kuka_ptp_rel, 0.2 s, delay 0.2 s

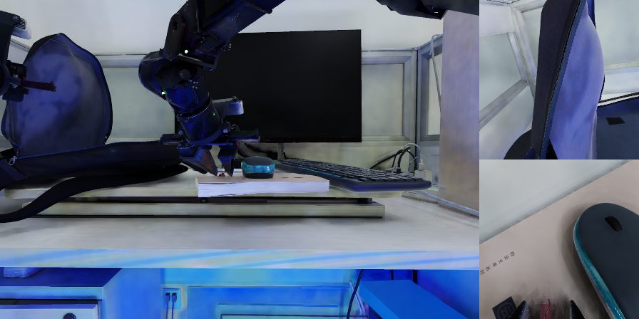R joints 45 150 140 -56 40 56, 500 15 92, 65 -27 -71, -37 -93 1, 29. L joints 6 102 49 61 -6 10, 509 382 246, 97 23 8, 24 -96 -16, 5. Camera -35 -19 131, 100 1 -4, 0 -100 0

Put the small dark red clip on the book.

R: PTP_REL {A1 1.22, A2 -0.60, A3 4.76, A4 -6.61, A5 0.99, A6 -0.02}
R: GRIP(31.2)
L: GRIP(0.0)
